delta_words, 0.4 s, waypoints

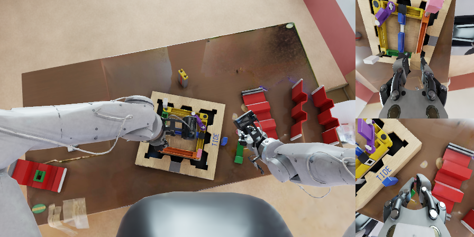R 235 950 236, -38 71 60, 84 -1 55, 6. L -38 854 176, 25 97 -1, -4 0 -100, 25. Camera 1005, 0 96 28, 100 0 0

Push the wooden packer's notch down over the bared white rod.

R right 0 close 6 L right 74 away 44 cw 8 close 25
